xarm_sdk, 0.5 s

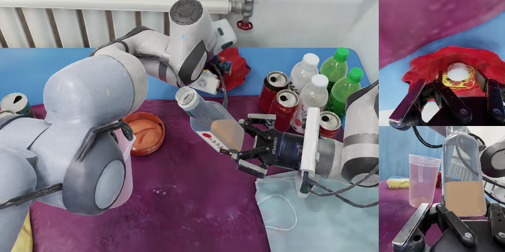R 473 -128 154, 27 96 -1, 95 -26 19, 60. L 780 -125 25, 34 -25 -91, 43 90 -8, 61. Camera 4 -3 849, 58 -5 -81, -3 -100 4
right.set_servo_cartesian([472.9, -127.9, 154.1, 91.9, -79.3, 162.7])
right.set_gripper_position(577)
left.set_servo_cartesian([779.6, -125.1, 25.4, -175.1, 24.5, 156.3])
left.set_gripper_position(590)

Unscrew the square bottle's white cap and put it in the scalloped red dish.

right.set_servo_cartesian([472.8, -128.0, 154.2, 92.0, -79.3, 162.7])
right.set_gripper_position(194)
left.set_servo_cartesian([774.5, -120.3, 51.2, -174.7, 24.4, 156.4])
left.set_gripper_position(595)
